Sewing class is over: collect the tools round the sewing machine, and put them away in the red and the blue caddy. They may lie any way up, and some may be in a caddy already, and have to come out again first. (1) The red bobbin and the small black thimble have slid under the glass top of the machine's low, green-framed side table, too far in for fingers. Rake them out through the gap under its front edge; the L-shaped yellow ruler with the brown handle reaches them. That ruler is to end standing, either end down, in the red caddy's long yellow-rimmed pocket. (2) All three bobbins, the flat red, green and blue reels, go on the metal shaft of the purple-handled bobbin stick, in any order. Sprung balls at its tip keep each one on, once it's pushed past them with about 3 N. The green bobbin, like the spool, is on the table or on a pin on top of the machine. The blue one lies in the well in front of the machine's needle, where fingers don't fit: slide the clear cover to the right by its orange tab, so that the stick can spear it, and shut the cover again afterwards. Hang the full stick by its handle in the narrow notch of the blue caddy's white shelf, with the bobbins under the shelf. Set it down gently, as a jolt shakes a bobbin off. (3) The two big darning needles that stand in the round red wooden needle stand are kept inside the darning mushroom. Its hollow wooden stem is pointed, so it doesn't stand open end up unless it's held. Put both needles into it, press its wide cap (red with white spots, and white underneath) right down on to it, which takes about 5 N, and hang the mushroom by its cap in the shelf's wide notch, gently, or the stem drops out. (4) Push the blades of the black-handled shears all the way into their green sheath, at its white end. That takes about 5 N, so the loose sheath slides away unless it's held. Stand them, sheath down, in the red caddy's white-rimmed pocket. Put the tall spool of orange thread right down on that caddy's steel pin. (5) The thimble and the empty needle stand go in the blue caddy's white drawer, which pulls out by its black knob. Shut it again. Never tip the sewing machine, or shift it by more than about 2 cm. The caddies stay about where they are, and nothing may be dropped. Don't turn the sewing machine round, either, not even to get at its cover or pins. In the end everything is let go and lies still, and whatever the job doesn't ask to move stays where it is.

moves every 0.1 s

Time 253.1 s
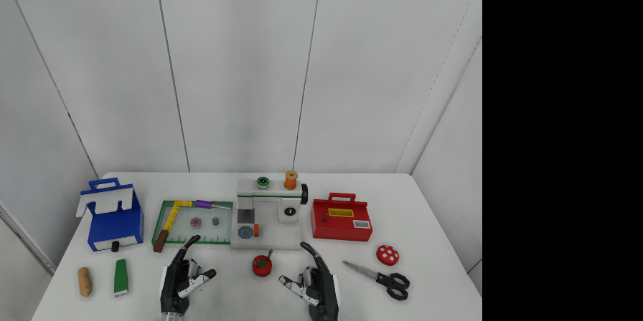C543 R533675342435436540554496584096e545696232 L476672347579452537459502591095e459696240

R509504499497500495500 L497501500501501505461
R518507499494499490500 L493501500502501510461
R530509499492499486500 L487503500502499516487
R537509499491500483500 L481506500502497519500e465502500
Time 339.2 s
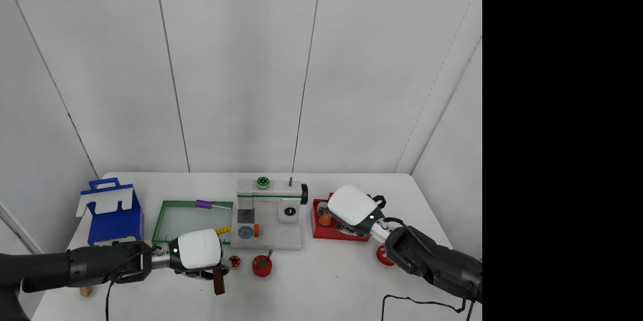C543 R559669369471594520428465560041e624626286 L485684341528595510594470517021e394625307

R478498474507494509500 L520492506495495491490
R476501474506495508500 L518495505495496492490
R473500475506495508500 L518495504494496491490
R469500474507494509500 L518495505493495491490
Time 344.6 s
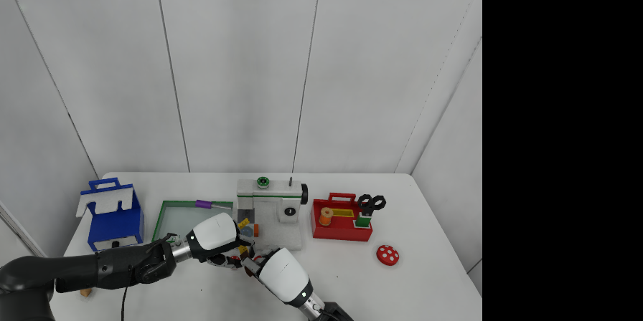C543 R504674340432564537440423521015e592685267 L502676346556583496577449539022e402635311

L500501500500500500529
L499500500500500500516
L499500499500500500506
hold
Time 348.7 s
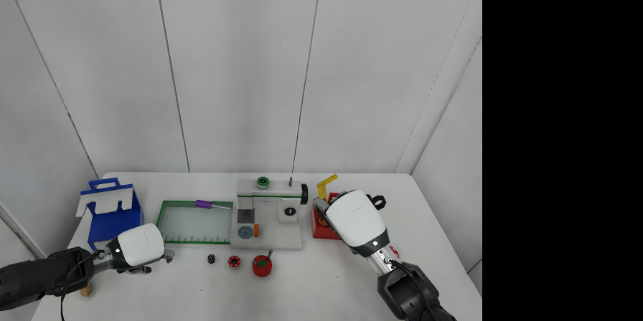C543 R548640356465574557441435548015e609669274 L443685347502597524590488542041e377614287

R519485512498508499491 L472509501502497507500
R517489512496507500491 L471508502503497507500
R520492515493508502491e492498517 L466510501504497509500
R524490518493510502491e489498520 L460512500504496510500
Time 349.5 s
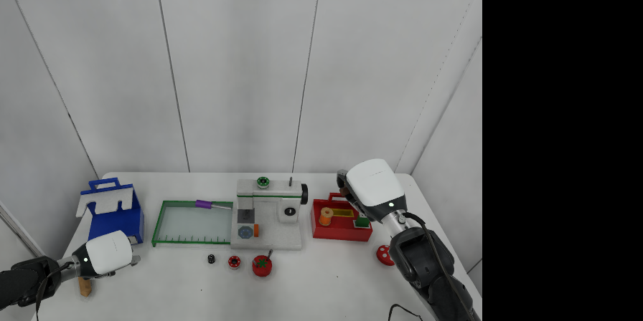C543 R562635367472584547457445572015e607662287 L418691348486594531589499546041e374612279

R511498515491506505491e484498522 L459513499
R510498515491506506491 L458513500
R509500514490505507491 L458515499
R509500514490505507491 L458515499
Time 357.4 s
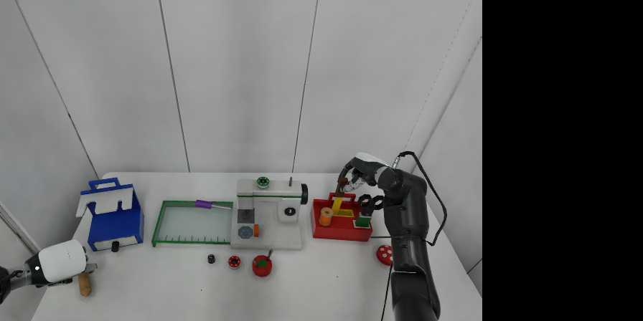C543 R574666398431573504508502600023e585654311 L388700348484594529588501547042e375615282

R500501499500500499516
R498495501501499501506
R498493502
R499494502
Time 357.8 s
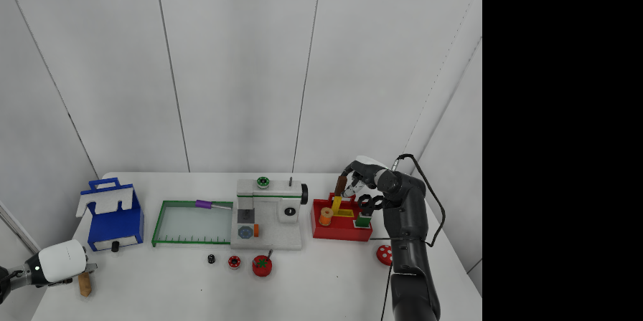C543 R575668397432573503508503600031e585655310 L388700348484594529588501547042e375615282

R500496501
R499497501
R499498500
R508490499
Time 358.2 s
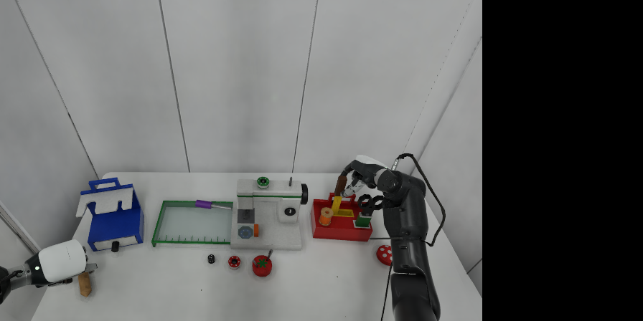C543 R574667397431573503507503600031e586654310 L388700348484594529588501547042e375615282

R516482498
R521478499
R520480499
R520485496
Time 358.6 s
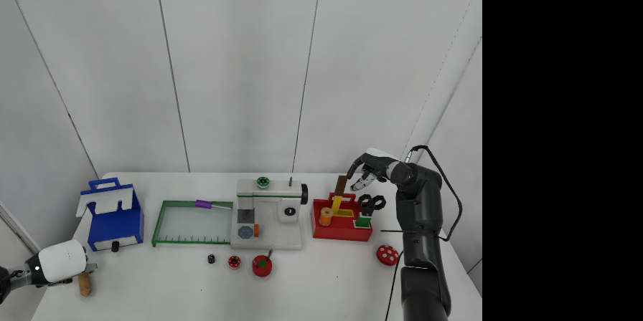C543 R580660397431573503507502600031e590650311 L388700348484594529588501547042e375615282

R521488492
R527492486
R530496482
R533499478
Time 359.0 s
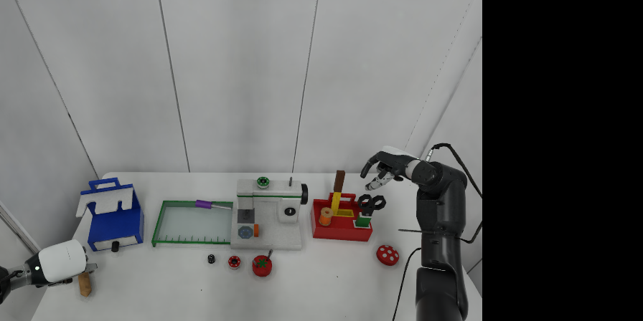C543 R589656392431572504507501600032e596648308 L388700348484594529588501547042e375615282

R536504476e531500476
R532505478499500499500e531497476
R535511478499501497500
R533515478
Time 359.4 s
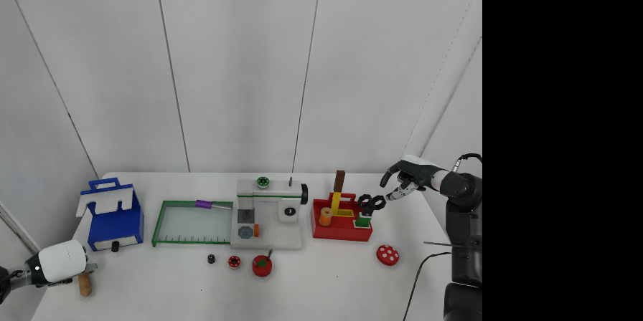C543 R601658384431572502506502600032e606648300 L388700348484594529588501547042e375615282

R532518476500500499500
R522512484e520501476
R517519486500501500540e518503476
R516530484499500499540
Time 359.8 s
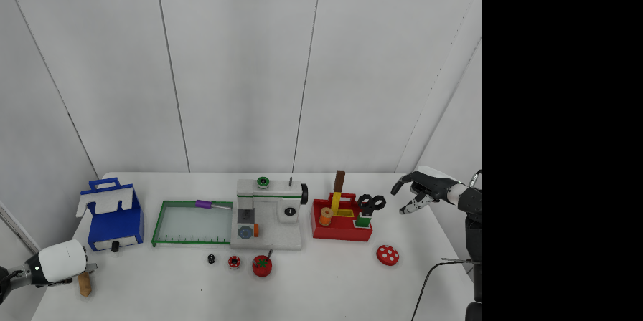C543 R608662378430572504505499600058e612650291 L388700348484594529588501547042e375615282

R516537481499500499530
R512529485498500500516
R506529489499500500508e506508483
R503533491500499500500e504510482
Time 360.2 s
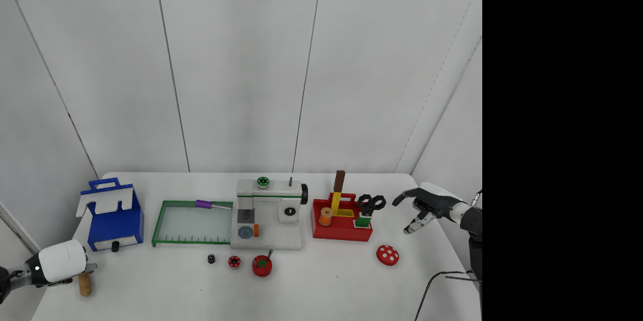C543 R611673374430571503504499600078e614654285 L388700348484594529588501547042e375615282

R503540488
R502535489
R501534489498500501500
R502534490
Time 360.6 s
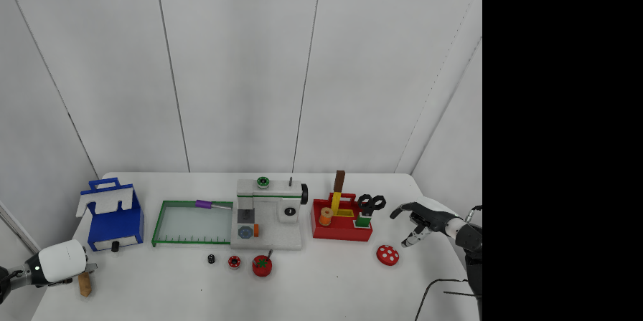C543 R612684371430572502503499600078e614659280 L388700348484594529588501547042e375615282

R503534489499499501500
R503531490
R502520493
R503515493
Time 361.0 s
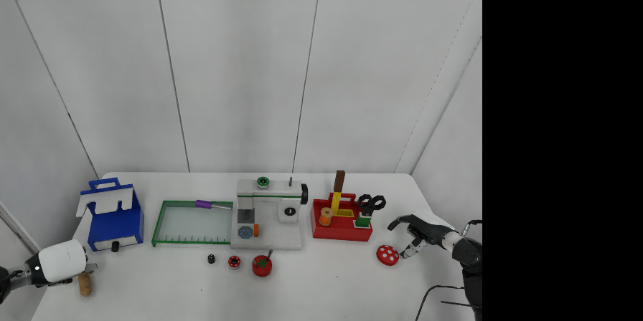C543 R613694368430571501502500600078e613662277 L388700348484594529588501547042e375615282

R505513493
R506513493
R505511494e505498493
R504509495e506497493
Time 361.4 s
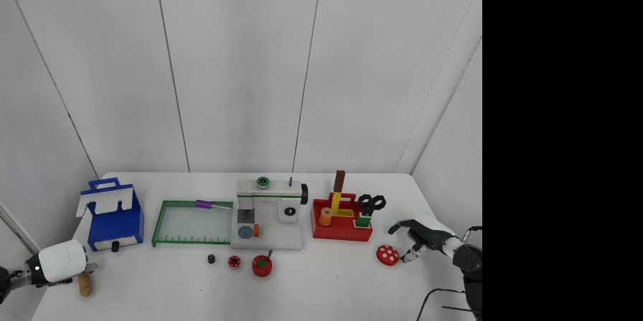C543 R613697367429570502502500600078e614663275 L388700348484594529588501547042e375615282

R505511494
R507510494499500499500
R505509494
R504507495
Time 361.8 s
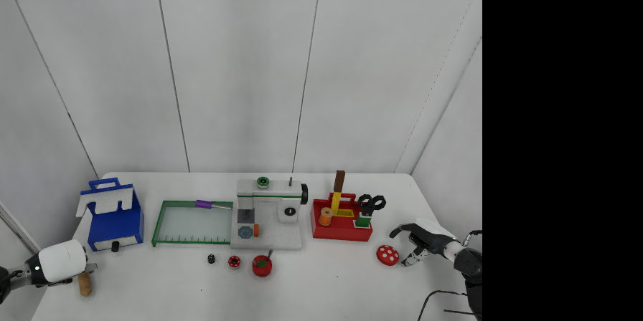C543 R615700365430571501502500600078e614662274 L388700348484594529588501547042e375615282

R503504497
R502503498
R501502498
R501501498
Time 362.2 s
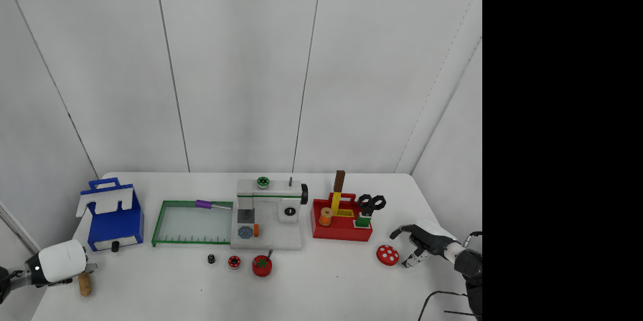C543 R615700365430571501502500600078e614663274 L388700348484594529588501547042e375615282

R501502498
R501501499
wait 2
R493507500 L499507503
R487514501 L497515506501499500500
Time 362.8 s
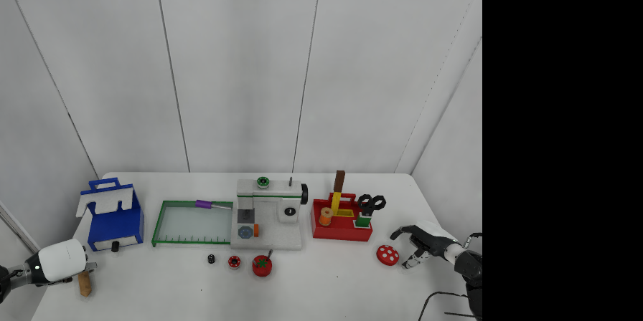C543 R615701365430571501502500600078e614663273 L387700349483594530588500547042e376616283

R483517501500499500500 L498521506
R481518500 L500523504
R488511501 L501516502
R494505500500500500460 L502509500499501499460
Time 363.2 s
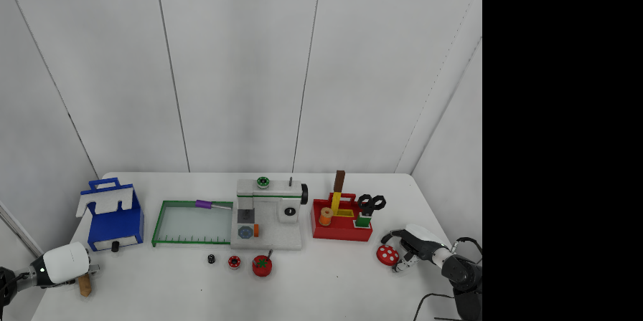C543 R610706365430571501501500600070e612666273 L387707351483594530588501547034e377622286

R498502500500500500460e502498499 L501503499499501499460
R498502500500500500460e503497499 L500501499499500500480
R499503499499499500460 L501501500500500500480
R499502499499500500460 L501500500500500499480
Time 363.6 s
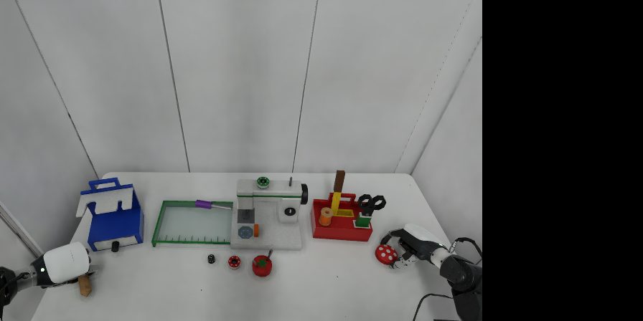C543 R609706365430571501501499600058e612666273 L387707351484594530588500547026e378623287

R500501500499500500460
R501494499 L499495499
R501487499 L498488499499499501490
R502482499 L497483499
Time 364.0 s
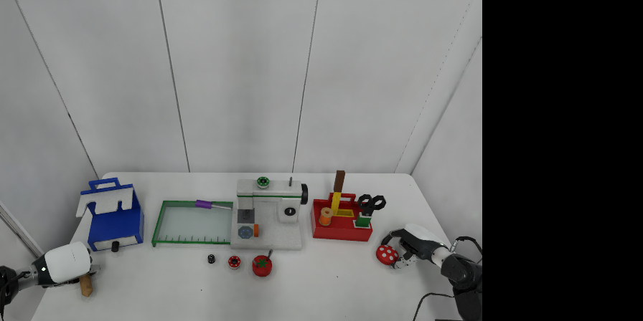C543 R609705364430571500501501600058e613665272 L388705351484594529588500547026e377621286

R501478502 L497479501
R500485502 L497485502
R501491502 L498492502
R500495502 L499497501
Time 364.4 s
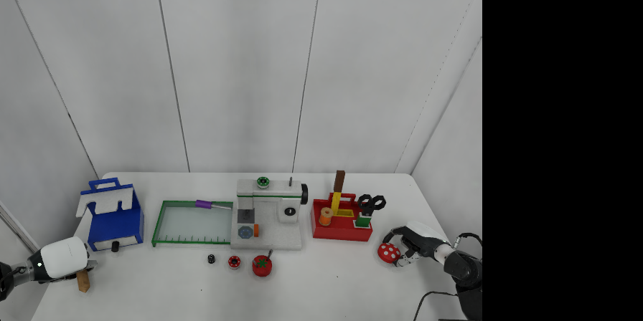C543 R610702364430572499500501600058e614664272 L387701351484594530588500547026e377618285

R500496501
R501496501 L499499500
R501496501
R501497501
R500497501
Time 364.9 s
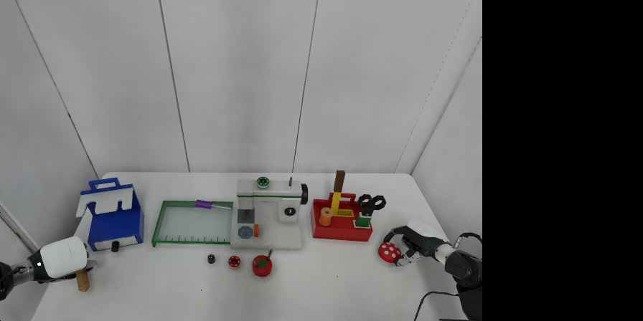C543 R610701364430572500501501600058e614664272 L387701351484594530588500547026e376618285

hold
hold
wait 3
R489490497500498500490
R478481494500495500490
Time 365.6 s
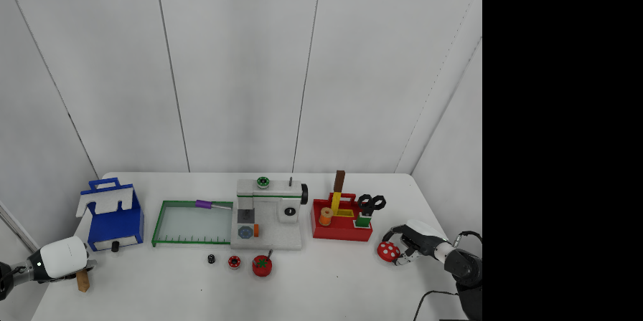C543 R607698364430571499499501600058e615663272 L387701351484594530588500547026e376618285

R462473492500491500490
R453471490500489499490
R454477490501489499490
R460484492501490500490
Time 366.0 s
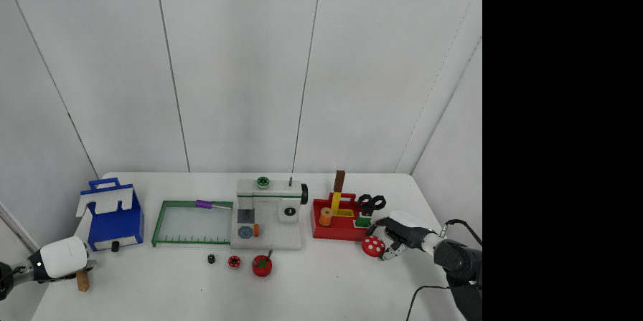C543 R591687361431571491486500599058e615663272 L387701351484594530588500547026e376618285

R463490493500492500490
R472495495499494500490
R469495495500493500490
R466496493500492500490
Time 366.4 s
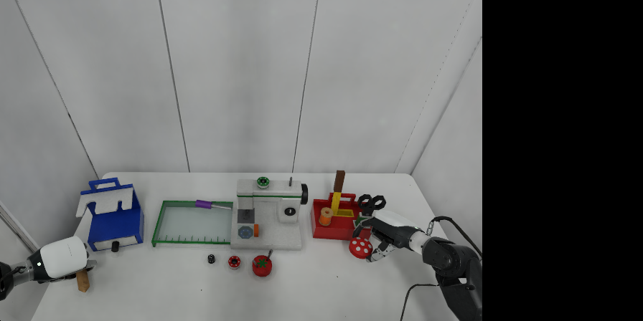C543 R581684358432571484478501598058e614664273 L387701351484594530588500547026e376618285

R460496492500491500490
R472498495500494500490
R471499495500493500490
R467501493500492500490
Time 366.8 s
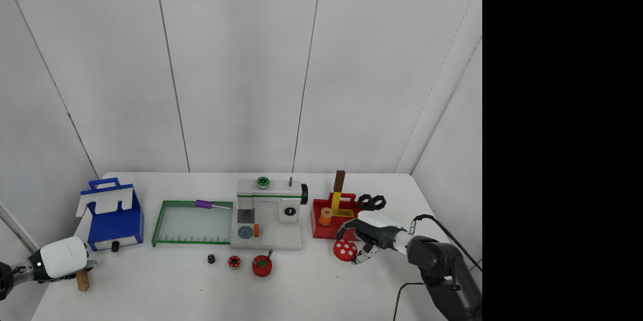C543 R569683356433571478469501595058e612665275 L387701351484594530588500547026e376618285

R460500492500491500490
R471501494500494500490
R472501494500494500490
R468502493500493499490
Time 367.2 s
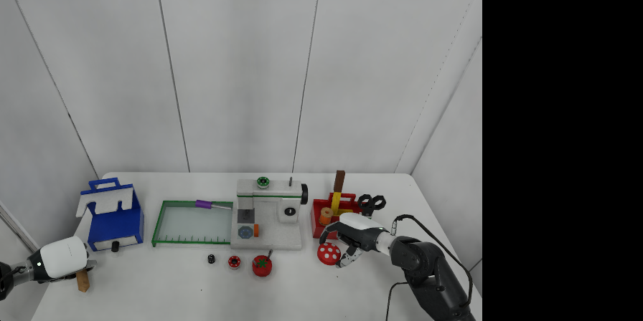C543 R558683353435571472461501592058e609667278 L387701351484594530588500547026e376618285

R460501492500491500490
R470501494500493500490
R471501495500493500490
R467501494500493500490
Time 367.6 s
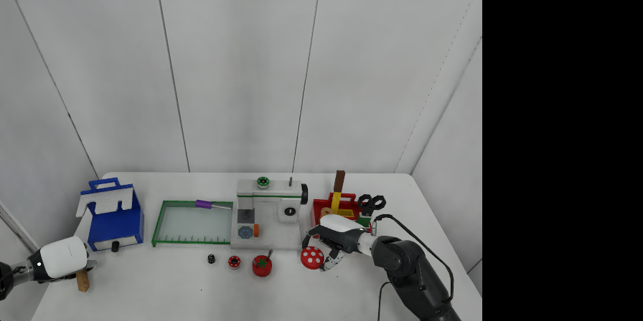C543 R546683351438571466453501588058e604669282 L387701351484594530588500547026e376618285

R460501492500491500490
R470501493500493500490
R471501494500494500490
R467502494500493499490e487500514
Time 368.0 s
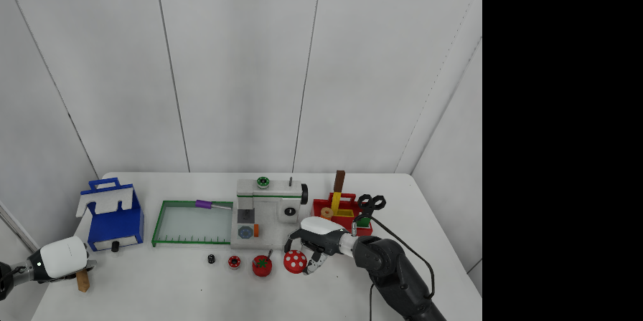C543 R534683348441571460445501584058e599670286 L387701351484594530588500547026e376618285

R461501492500491500490e484500517
R471501494500493500490
R471501495500493500490
R466503494500493500490
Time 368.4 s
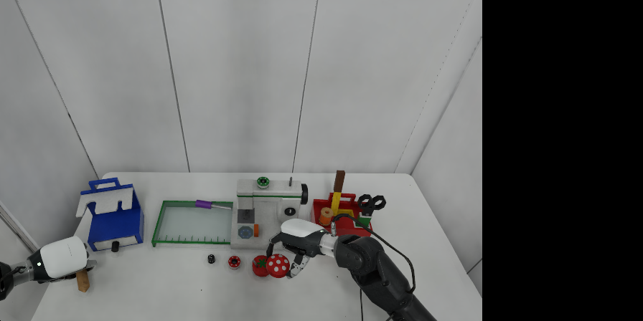C543 R522683345445571455437501578058e594670291 L387701351484594530588500547026e376618285

R460503492500491500490
R472503494500494500490
R473504495500494500490
R467507494500493500490
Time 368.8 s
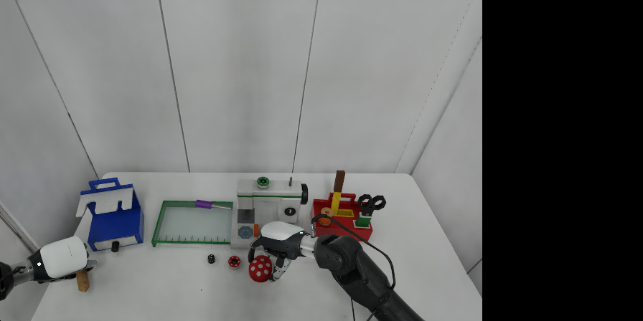C543 R511684343449570450431501572058e587671295 L387701351484594530588500547026e376618285

R461507493501491500490
R470505493501493500490
R472508495501494500490
R468512495501493500490
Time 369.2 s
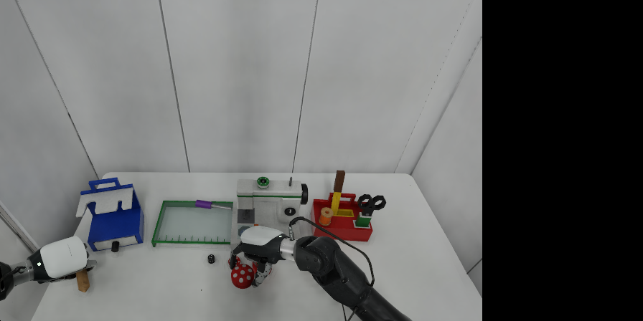C543 R500687341454571446425501566058e579673298 L387701351484594530588500547026e376618285

R463515493500492500490
R472511493500494500490
R474514495500494500490
R471519495500493500490
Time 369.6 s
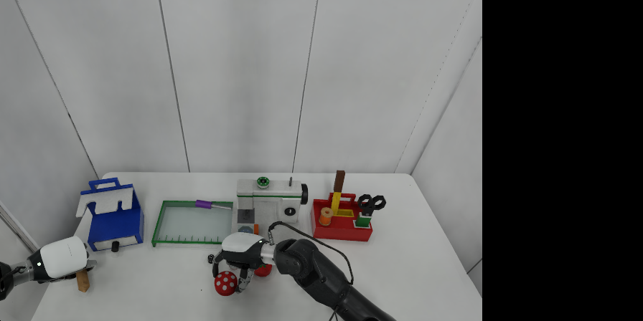C543 R489692338459570442419501559058e572674300 L387701351484594530588500547026e376618285

R470521494500494500490
R476517493500495500490
R483516495500496500490
R488517497
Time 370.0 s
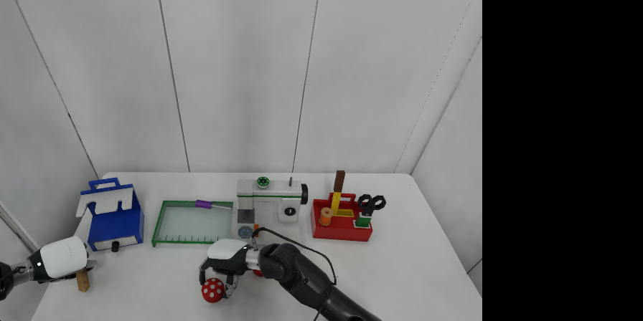C543 R481698337462570440416501554058e566676300 L387701351484594530588500547026e376618285

R490517496500498500490e488509493
R491514496e489508493
R492513495498498501490
R494509498
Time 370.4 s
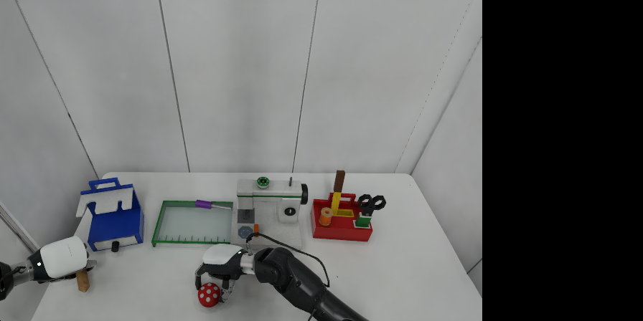C543 R479702336464571439414501552058e563678299 L387701351484594530588500547026e376618285

R496509499
R497509498
R498510498
R498510497
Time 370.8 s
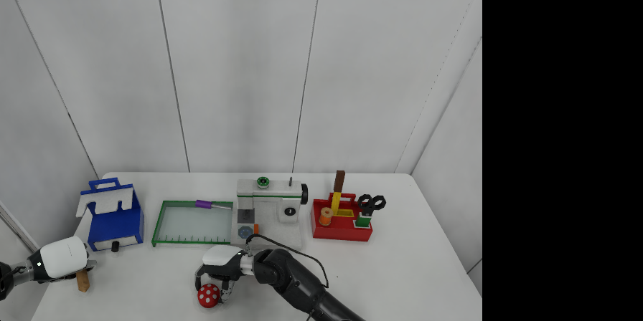C543 R478705336463570439415501552058e562678298 L387701351484594530588500547026e376618285

R498507497
R498505498
R498503498
R498502498
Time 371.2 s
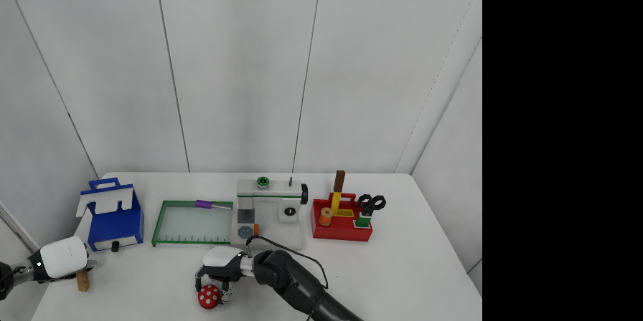C543 R478706336464570438415501552058e562678298 L387701351484594530588500547026e376618285

R498502498
R498502498
R498502498
R499501499
hold
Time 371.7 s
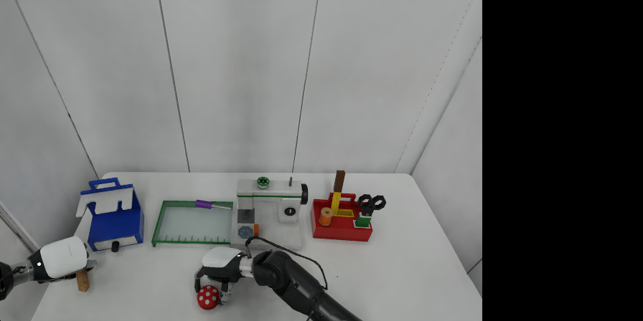C543 R478706336464570438414501552058e562679298 L387701351484594530588500547026e376618285

hold
hold
R500501499500500500531 L512493500505505499490
R500501500500500499531 L526486501510509498490
R500501500500500499518 L534483500511511497490
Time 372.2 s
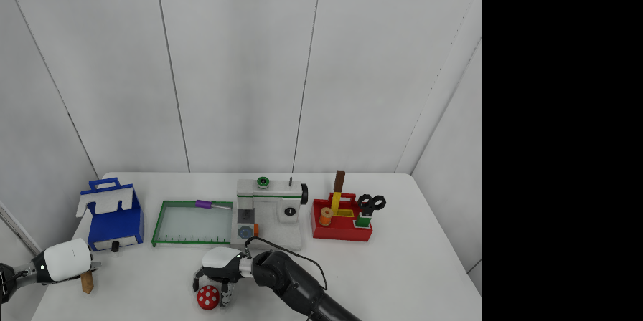C543 R477706336464570439414501552074e562679297 L393699351487592537591497540026e376617284

R500500500500500500506 L536481499512512496490
L530484499510509497490
R504489505 L530485499509509497490
R507479509 L532484498510511498490
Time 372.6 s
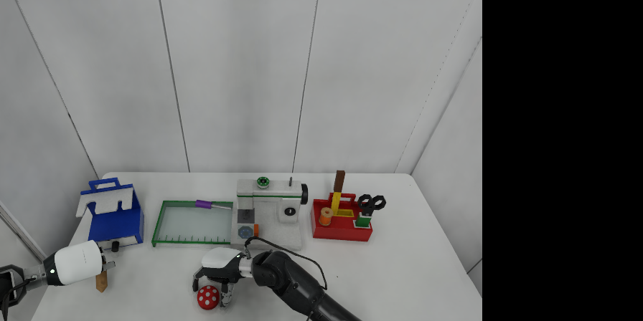C543 R478705335464570438414502551075e562678298 L405694350495586551596490526026e375615282

R506477510500501500500 L529485499509509498490
R505476512497502503500 L531485499509509497490e498504495
R504479509493502505500 L533485500510511497490e498507495
R504483509493502505500 L530488498509509496490
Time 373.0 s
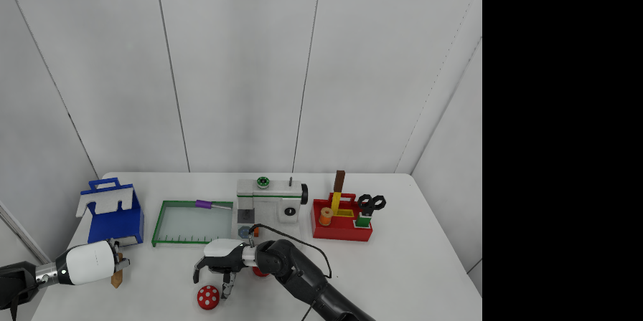C543 R479697338461564434415501552075e562675301 L417687351506578562598485510026e375616281

R504486509491503507471 L530491495508509497490
R502486508488503509471 L534489495510511497490
R502488507490503507488 L531487498509510497490
R502488507490503507500 L532487498509510497490
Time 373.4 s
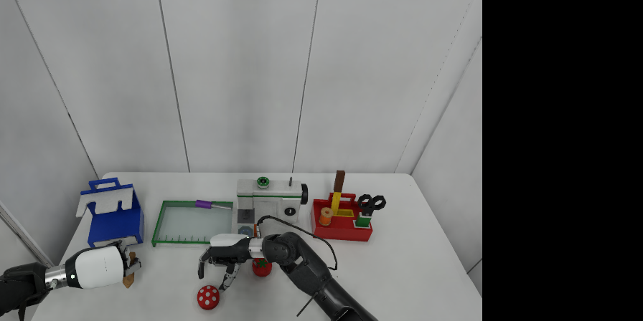C543 R480693340453549427417501555052e562674302 L427683349515570570598483496026e375617281

R501486506488502508500 L535486498510511497490e501513501
R501488507490502507500e503494506 L533486499509510497490e501515500
R501488507490503508500e503494506 L532488498508509496490
R502488507489503508500 L533492495508511497490
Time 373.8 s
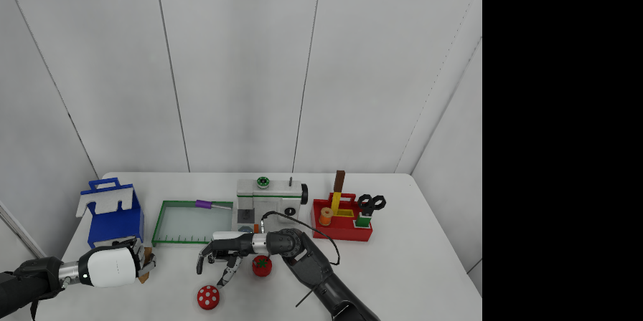C543 R479689341447531421417501556052e562673304 L439677349527560576596482479026e375620282

R504491508490503506500 L531491496508510497490
R503489509490503507500 L533487498509510497490e505516506
R502486507488503508500 L536484499510511497490e506518506
R501488507489503507500 L532488498508509496490
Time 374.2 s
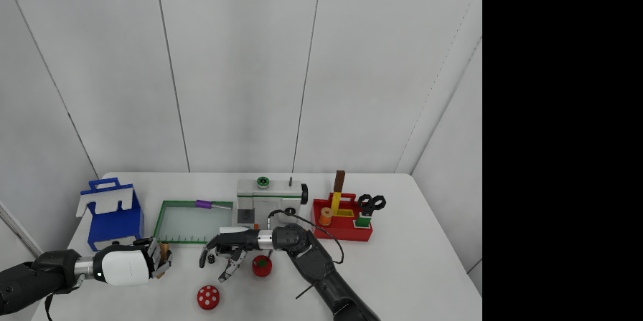C543 R481685343441514420420503559052e562673304 L451671349540548578592484463026e377625285

R500488506489503508500 L532493496507509497490
R500486506487503509500e502496504 L536491496508511498490
R501488505490503507500e504495504 L532489498508510497490
R502492506491502505500 L532484500509510496490e511519510
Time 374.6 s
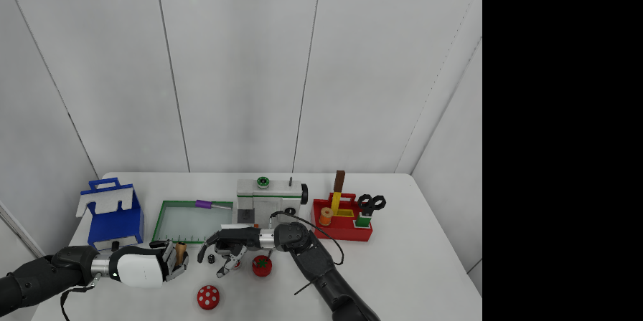C543 R480681344439494421421504561051e561672305 L462669347550539577586488450026e380628290

R503491507490503506500 L531484500510510497490e511520510
R502491506491503506500 L529486499508509496490
R501492504494501505500 L521494498504506498490
R500492503493501505500 L517495499504505498490
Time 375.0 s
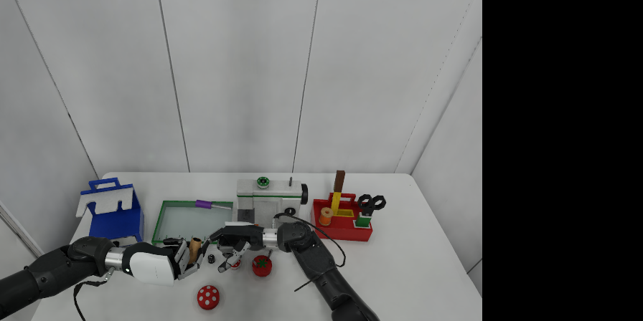C543 R481679346437482424422506563051e561672305 L471665347559531575580491441026e384633293

R500492503492502506500e503498502 L516494500504505498490e508512507
R501491503493502506500e505498502 L515493500504505499490e508513506
R501498502495501502500 L513494500503504498490
R503497504496501502500 L511498498502504499490
